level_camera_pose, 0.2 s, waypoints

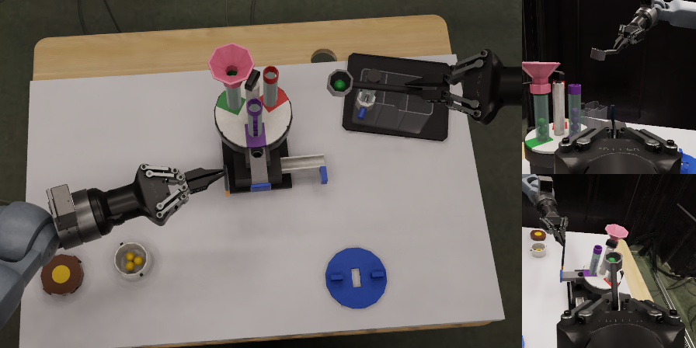R 205 846 408, -77 59 26, 14 -24 96, 10. L -62 967 327, 93 10 35, 35 0 -94, 5. Camera 1147, 0 95 32, 100 0 0
R551712352423559526514476596010 L484742332593510535535500406005

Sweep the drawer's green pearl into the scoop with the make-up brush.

R547706354424558528514473595000 L484742332593510535535499406000
